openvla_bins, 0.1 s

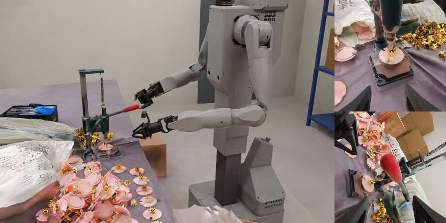R -170 -45 2060, -42 43 -80, -52 -84 -18, 54. L -178 120 1911, -95 28 15, 5 -34 94, 40. Base. Camera 906, 0 -94 -34

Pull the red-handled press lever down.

done
